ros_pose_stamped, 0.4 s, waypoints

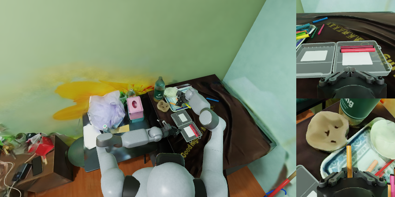R 763 -170 35, 35 24 -90, 90 -35 26, 11. L 504 -200 24, 37 -78 -51, -90 -43 -1, 1. Camera -85 65 1187, 62 2 -78, 3 -100 0
right_pose: {position: {x: 0.7629, y: -0.1705, z: 0.0350}, orientation: {x: 0.791, y: 0.571, z: 0.219, w: 0.005}}
right_gripper: {position: 0.0113}
left_pose: {position: {x: 0.5038, y: -0.2003, z: 0.0239}, orientation: {x: 0.734, y: -0.465, z: 0.420, w: 0.262}}
left_gripper: {position: 0.0012}

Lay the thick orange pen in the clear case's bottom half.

right_pose: {position: {x: 0.6803, y: -0.2084, z: 0.0721}, orientation: {x: 0.862, y: 0.459, z: 0.214, w: -0.011}}
right_gripper: {position: 0.0053}
left_pose: {position: {x: 0.5022, y: -0.1989, z: 0.0198}, orientation: {x: 0.736, y: -0.467, z: 0.416, w: 0.261}}
left_gripper: {position: 0.0019}
